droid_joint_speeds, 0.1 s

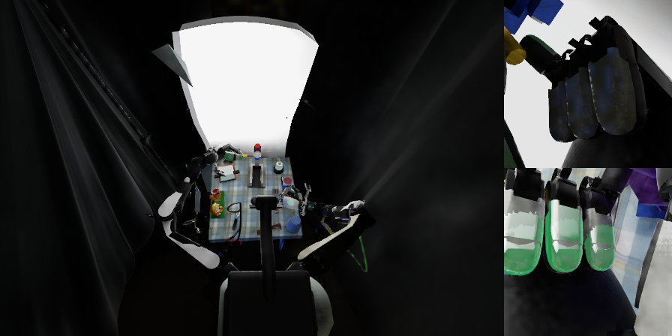R joints -62 -58 67 -38 55 -124, 461 -183 62, 69 1 -72, 1 -100 -1, 18, tips 50 99 67, 59 63 77, 27 85 -5, 45 78 -12, 57 80 -32. L joints 6 -68 94 -36 25 17, 564 85 249, 8 -97 23, 87 -5 -49, 12, tips 38 -92 71, 40 -58 76, 18 -76 6, 34 -76 -8, 49 -75 -21. Camera -171 38 1256, 55 -1 -84, -1 -100 0

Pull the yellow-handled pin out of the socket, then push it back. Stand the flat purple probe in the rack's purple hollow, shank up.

[-0.03, -0.02, 0.03, 0.00, 0.03, -0.01, 1.00, 0.000, 0.000, 0.000, 0.000, 0.000, 0.000, 0.000, 0.000, 0.000, 0.000, 0.000, 0.000, 0.000, 0.000, 0.000, 0.00, 0.00, 0.00, 0.00, 0.00, 0.00, 1.00, 0.000, 0.000, 0.000, 0.000, 0.000, 0.000, 0.000, 0.000, 0.000, 0.000, 0.000, 0.000, 0.000, 0.000, 0.000]
